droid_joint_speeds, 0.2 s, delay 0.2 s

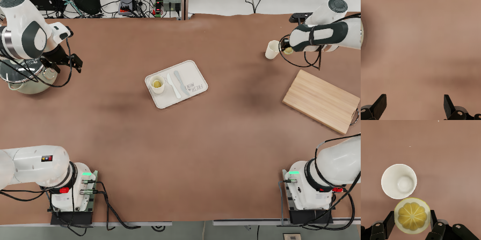R joints 1 17 -1 -125 2 158 -3, 629 -521 135, 27 1 -96, 3 -100 0, 58. L joints 6 -17 -7 -144 -2 127 1, 429 525 241, 0 0 -100, 0 -100 0, 89. Camera -120 34 1040, 37 1 -93, 0 -100 -1

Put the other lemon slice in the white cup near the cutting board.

[0.01, 0.01, 0.00, 0.00, 0.01, 0.01, -0.01, 0.80, 0.00, 0.00, 0.00, 0.00, 0.00, 0.00, 0.00, 0.00]
